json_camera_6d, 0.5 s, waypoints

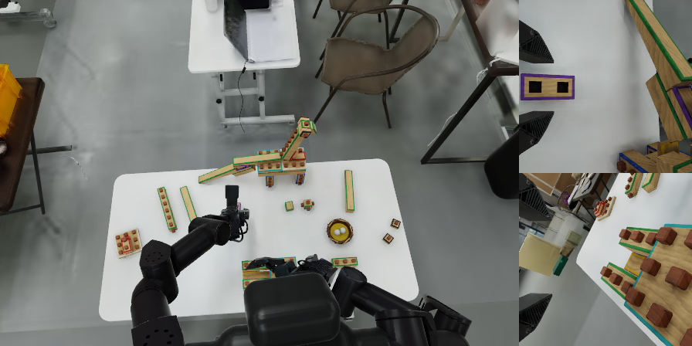R -29 349 1208, -83 28 48, 29 96 -5, 83. L -93 154 1505, 1 -7 100, 100 0 -1, 57. Camera 1464, -1 -45 -89
{"right": {"position": [-0.029, 0.349, 1.208], "rotation": [0.473, -0.096, 0.876, 0.288, 0.956, -0.050], "gripper": 0.083}, "left": {"position": [-0.093, 0.154, 1.505], "rotation": [-0.005, -0.998, -0.068, 1.000, -0.005, -0.014], "gripper": 0.057}}

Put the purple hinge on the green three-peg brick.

{"right": {"position": [-0.029, 0.349, 1.208], "rotation": [0.472, -0.096, 0.876, 0.287, 0.957, -0.050], "gripper": 0.084}, "left": {"position": [-0.092, 0.154, 1.523], "rotation": [-0.002, -0.998, -0.067, 1.000, -0.001, -0.013], "gripper": 0.057}}
